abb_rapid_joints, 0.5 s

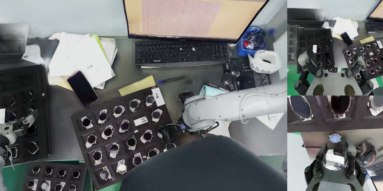R joints 6 -40 -35 -118 -28 -10 61, 281 -195 40, 0 0 -100, 100 -4 0, 52. L joints 79 -54 -111 -124 38 -6 -75, 463 346 323, 79 -22 -57, -26 -96 0, 121. Camera 188 28 1002, 27 -10 -96, -33 -94 0
T_ROB_R: MoveAbsJ [5.7,-40.3,-34.6,-117.9,-28.1,-9.8,60.7], vmax, fine, tool0;
T_ROB_R: g_MoveTo 52.1;
T_ROB_L: MoveAbsJ [78.7,-54.0,-111.1,-124.1,37.9,-5.9,-75.5], vmax, fine, tool0;
T_ROB_L: g_MoveTo 120.6;

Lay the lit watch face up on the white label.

T_ROB_R: MoveAbsJ [3.4,-41.4,-35.8,-115.9,-31.4,-10.1,58.2], vmax, fine, tool0;
T_ROB_R: g_MoveTo 51.7;
